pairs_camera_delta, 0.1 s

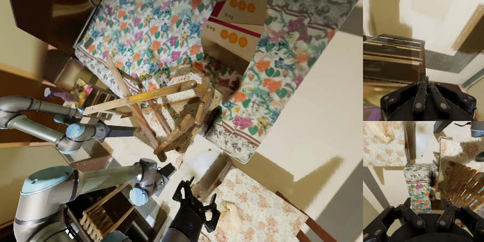R 80 237 427, 48 -32 82, -80 -55 25, 87. L -1220 -54 1387, -26 -10 96, -36 93 0, 0. Camera 1458, -27 -10 -96

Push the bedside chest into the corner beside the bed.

L: position x=-21 y=-5 z=-2 rotation rx=+1.0 ry=-0.8 rz=+1.6
